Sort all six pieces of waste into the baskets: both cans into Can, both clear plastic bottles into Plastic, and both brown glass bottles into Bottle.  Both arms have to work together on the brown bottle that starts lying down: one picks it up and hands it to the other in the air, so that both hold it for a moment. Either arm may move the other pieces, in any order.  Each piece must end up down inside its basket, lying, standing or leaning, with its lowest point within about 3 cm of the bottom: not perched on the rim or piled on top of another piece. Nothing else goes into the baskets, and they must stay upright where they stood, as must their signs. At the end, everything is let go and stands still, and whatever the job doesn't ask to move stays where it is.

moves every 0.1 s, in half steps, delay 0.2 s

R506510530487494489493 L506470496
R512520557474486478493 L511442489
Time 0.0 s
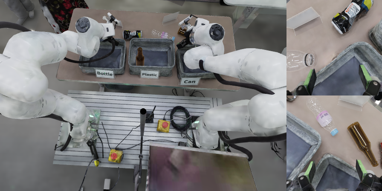C571 R565716415485584552581480555087e606613285 L453725425519587546581513442087e401613305

R520528605457478467494 L535412465494502502500
R521530617453474463500 L554410444488504503500
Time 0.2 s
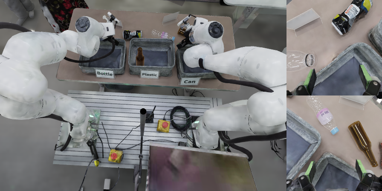C571 R566718420490589543576479562080e604613293 L454719424520586546580512442087e399613301

R514518579468484476500 L541446463492502503500
R511514571470486480500 L545464456490502503477
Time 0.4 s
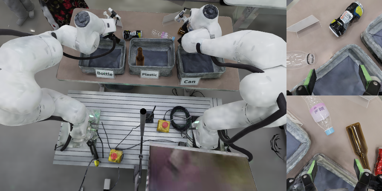C571 R568723431499596527566481572080e601615308 L460710418519588542579511440087e397614294

R513510537477486486500 L528492474494502502477
R513514571469486482500 L558464449490504501480
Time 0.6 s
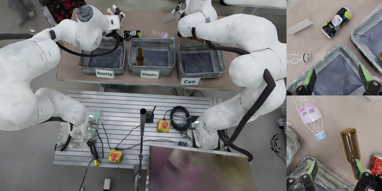C571 R569724437504598518561484577080e598618320 L463707415519590540579510440084e396615291

R513516559475486486500 L528476470494502500489
R513514561471486484500 L554472446488506503500
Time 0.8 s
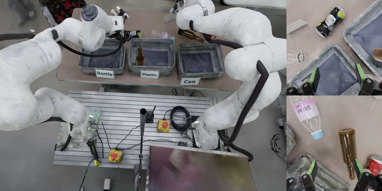C571 R571726443509599508556488582080e596622330 L468704411519591537578509438066e396615290

R513512563469482484500 L571474432486506503500
R507506544479490490500 L597464410482506503500
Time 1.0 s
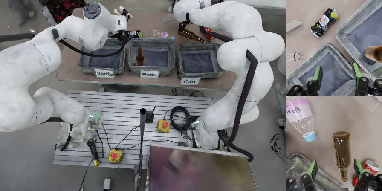C571 R572728449514599499551494586080e594629340 L472702406519592534577508437064e395615289

R500502520494498498500 L592462415482506503500
R499492492 L569474437484506503500
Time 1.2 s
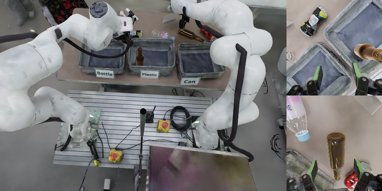C571 R573730455519598489547500588080e592635347 L484698396519594528575505434064e395615289

R502492494 L558480451488504503500
R498504502 L528492476494502500500
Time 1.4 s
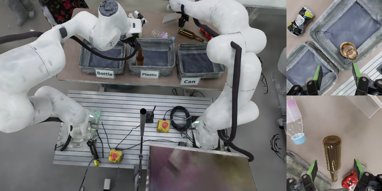C571 R573728454518598490547500588080e592636348 L493694387518596521573501432064e397615290

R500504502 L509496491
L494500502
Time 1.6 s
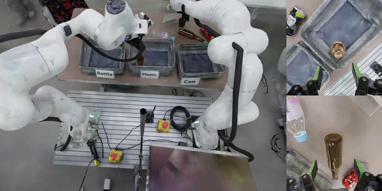C571 R573729454518598490547500588080e592636348 L496694385517597519573500431064e397615291

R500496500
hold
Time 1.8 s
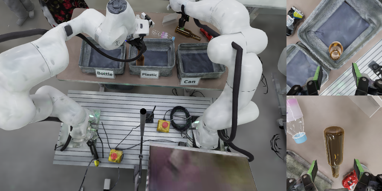C571 R573729455518598490547500588080e592636349 L495694386518597519573500431064e397615291

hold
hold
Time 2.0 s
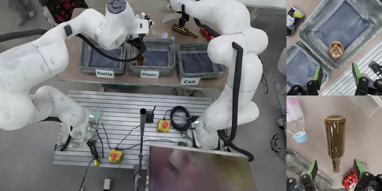C571 R573729455518598490547500588080e592636348 L495694385518597519573500431064e397615291

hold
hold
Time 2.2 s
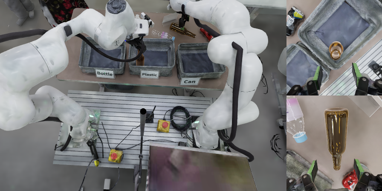C571 R573729455518598490547500588080e592636349 L495694385518597519573500431064e397615291

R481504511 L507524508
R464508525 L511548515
